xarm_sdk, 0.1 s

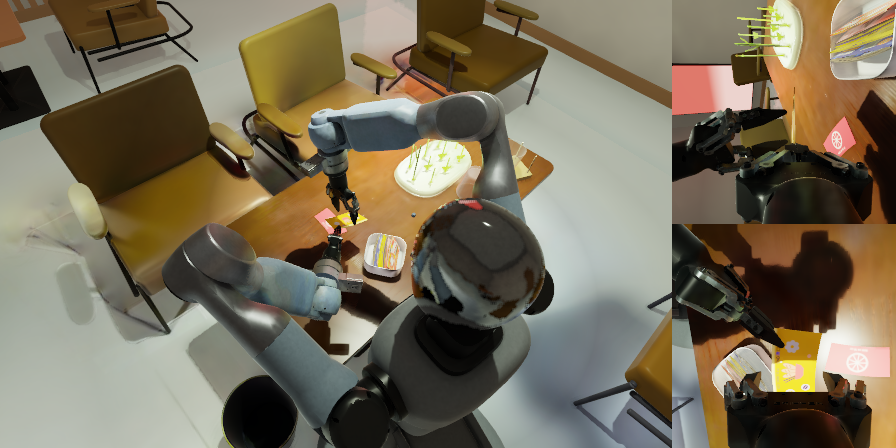R 476 -144 156, -22 -7 -97, 98 2 -22, 78. L 457 -104 154, 67 -67 -31, -18 25 -95, 1. Camera -105 327 1098, 49 -36 -79, -59 -81 1
right.set_servo_cartesian([475.8, -144.4, 156.4, -167.4, 3.8, 92.0])
right.set_gripper_position(639)
left.set_servo_cartesian([457.0, -104.3, 153.8, -107.9, 2.7, -135.9])
left.set_gripper_position(12)

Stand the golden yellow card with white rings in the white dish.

right.set_servo_cartesian([489.1, -143.8, 178.2, -168.6, 4.0, 94.3])
right.set_gripper_position(643)
left.set_servo_cartesian([452.9, -106.5, 152.2, -109.3, -0.7, -134.5])
left.set_gripper_position(0)
